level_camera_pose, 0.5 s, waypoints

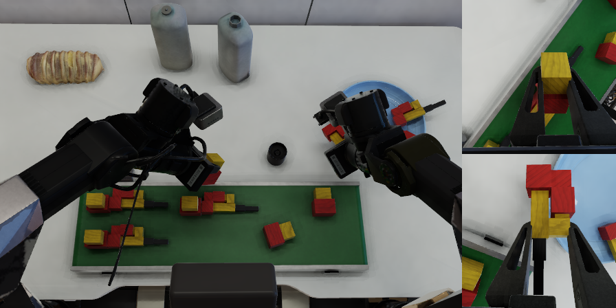R 231 770 310, 0 88 48, 84 -26 48, 31. L -21 713 251, 56 81 16, 61 -28 -74, 22. Camera 865, 2 94 35, 100 -2 0
R558692327500588548584474548031 L495678313556581516561472426022

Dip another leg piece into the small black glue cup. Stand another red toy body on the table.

R544688330495589545549463579000 L496686331588546514526481405000
